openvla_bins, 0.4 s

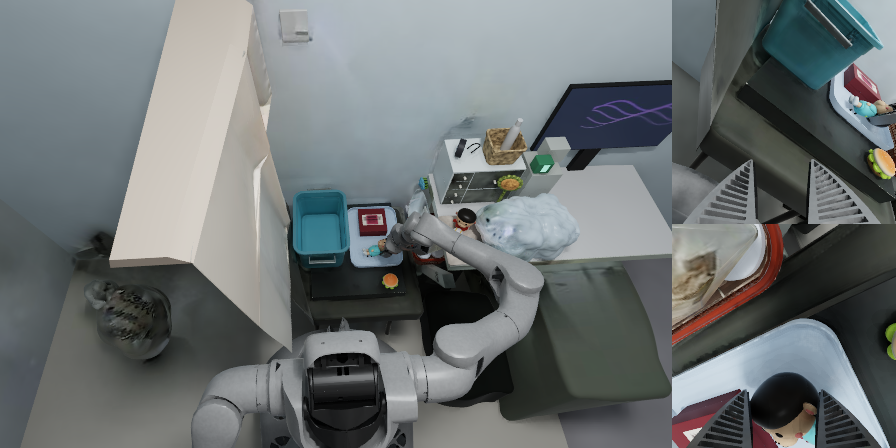R 188 83 1481, -19 22 96, -43 86 -28, 65. L 5 342 1324, 7 -39 92, 77 -57 -30, 49. Camera 1352, 1 -52 -86

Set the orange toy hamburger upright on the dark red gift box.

128 128 129 128 127 127 178 128 128 128 128 128 128 107
